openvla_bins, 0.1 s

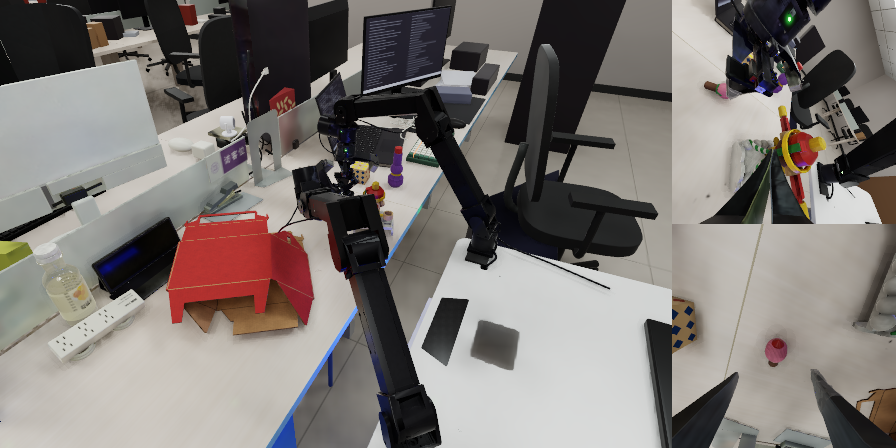R 27 -131 1230, -2 81 59, -5 59 -81, 78. L 42 -83 1076, 59 -19 79, 65 -46 -60, 0. Camera 688, 0 -81 -59

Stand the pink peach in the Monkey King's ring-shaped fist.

128 128 128 128 128 128 227 128 128 128 128 128 128 0
